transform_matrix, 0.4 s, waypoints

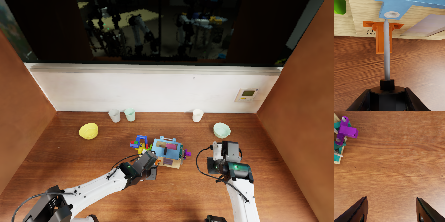R 249 -275 201, 49 1 -87, 3 -100 0, 43. L 254 16 107, 42 -30 -86, -19 -95 24, 30. Camera -57 -32 886, 69 -3 -73, -1 -100 3
right matrix: 0.869 0.026 0.494 0.249 0.024 -1.000 0.011 -0.275 0.494 0.002 -0.869 0.201; gripper: 0.043
left matrix: 0.890 -0.186 0.415 0.254 -0.058 -0.952 -0.301 0.016 0.451 0.244 -0.858 0.107; gripper: 0.030

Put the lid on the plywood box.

right matrix: 0.869 0.025 0.493 0.249 0.023 -1.000 0.009 -0.275 0.494 0.004 -0.870 0.200
left matrix: 0.887 -0.192 0.420 0.256 -0.055 -0.947 -0.318 0.013 0.459 0.259 -0.850 0.112; gripper: 0.024
